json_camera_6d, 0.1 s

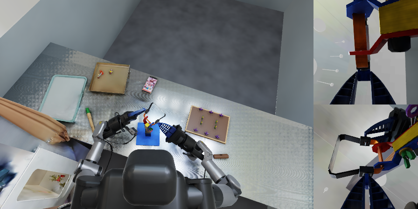R 22 116 985, -79 -58 -21, -62 75 23, 6. L -82 31 1022, 87 -44 -23, 29 7 95, 21. Camera 1193, 2 -43 -90
{"right": {"position": [0.022, 0.116, 0.985], "rotation": [-0.025, -0.310, 0.950, -0.616, 0.754, 0.230], "gripper": 0.006}, "left": {"position": [-0.082, 0.031, 1.022], "rotation": [0.408, 0.893, -0.191, 0.291, 0.071, 0.954], "gripper": 0.021}}

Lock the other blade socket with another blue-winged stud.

{"right": {"position": [0.020, 0.119, 0.985], "rotation": [-0.111, -0.203, 0.973, -0.664, 0.744, 0.079], "gripper": 0.000}, "left": {"position": [-0.082, 0.031, 1.022], "rotation": [0.406, 0.894, -0.191, 0.291, 0.071, 0.954], "gripper": 0.000}}
